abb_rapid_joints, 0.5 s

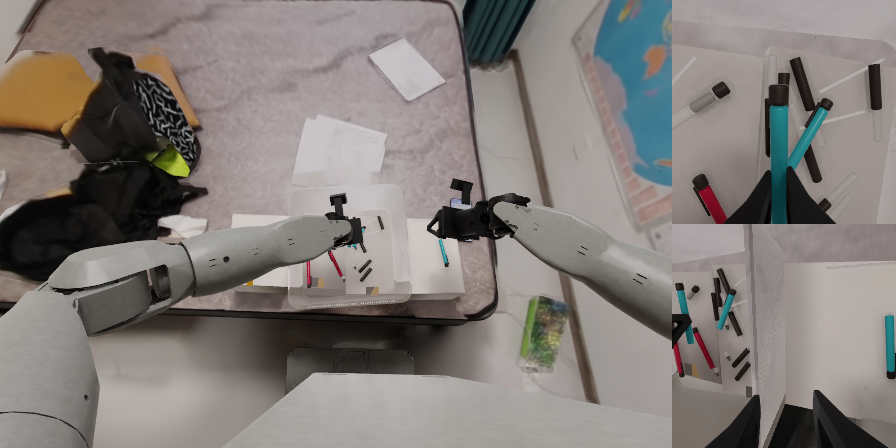R joints -23 -55 62 99 -108 -33 -30, 460 -186 319, 20 38 -90, 2 -92 -38, 32. L joints 38 31 -88 -80 112 9 -42, 481 31 202, 30 -18 -94, 9 -97 22, 9. Torso joints -105. Base. Head 0 68. Camera 160 58 1094, 37 1 -93, 2 -100 0
T_ROB_R: MoveAbsJ [-23.5,-54.8,61.9,99.2,-107.9,-33.2,-30.2], vmax, fine, tool0;
T_ROB_R: g_MoveTo 31.8;
T_ROB_L: MoveAbsJ [38.0,30.9,-88.4,-80.0,112.0,9.2,-42.1], vmax, fine, tool0;
T_ROB_L: g_MoveTo 8.8;
Set_torso [-105.2];
Set_base [0.0,0.0,0.0];
Set_head [0.0,68.0];

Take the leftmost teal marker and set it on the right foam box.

T_ROB_R: MoveAbsJ [-23.5,-52.5,60.7,99.5,-111.7,-33.9,-25.8], vmax, fine, tool0;
T_ROB_R: g_MoveTo 32.2;
T_ROB_L: MoveAbsJ [37.0,36.8,-86.8,-86.9,112.7,8.9,-33.7], vmax, fine, tool0;
T_ROB_L: g_MoveTo 0.0;
